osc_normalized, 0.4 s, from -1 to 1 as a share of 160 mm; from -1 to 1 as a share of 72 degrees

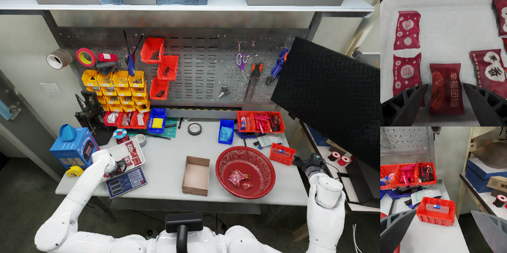R 397 -638 260, 84 -28 -47, -32 -95 0, 77. L 485 416 99, 39 17 -91, 40 -92 0, 50. Camera -126 -18 1120, 67 -3 -74, -6 -100 -2

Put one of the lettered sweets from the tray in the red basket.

[0.000, 0.000, 0.000, 0.000, 0.000, 0.000, -1.00, 0.006, 0.003, -0.021, 0.000, -0.002, 0.000, -0.31]
